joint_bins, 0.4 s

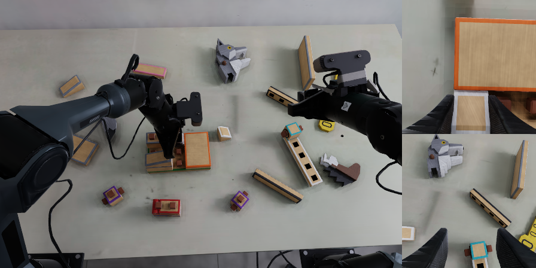R joints 11 69 -47 -1 30 1, 324 -244 232, 69 12 -72, 17 -99 0, 43. L joints -32 121 -77 -20 46 67, 324 38 42, 0 -26 -97, -100 -6 1, 32. Camera 4 0 717, 44 -3 -90, -2 -100 2

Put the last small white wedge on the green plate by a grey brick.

128 128 128 128 128 128 113 130 125 126 129 133 127 116
